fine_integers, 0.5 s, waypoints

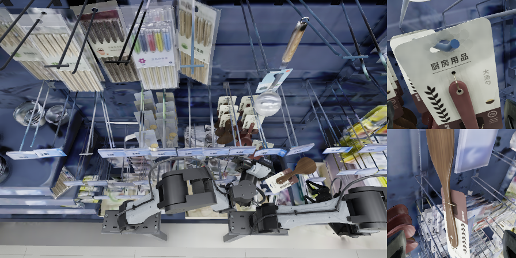R 134 -473 776, 83 21 -52, -51 -12 -85, 83. L 225 -227 960, 93 -37 5, -35 -92 -19, 95. Camera -102 -6 1707, 49 1 -87, 1 -100 -1
13366,-47284,77595,-17475,13713,-7642,8283,22476,-22707,96014,19894,-5844,21796,9451

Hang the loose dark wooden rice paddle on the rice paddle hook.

13370,-47263,77612,-17458,13725,-7641,6381,20925,-18639,94351,20455,-9254,21023,9502
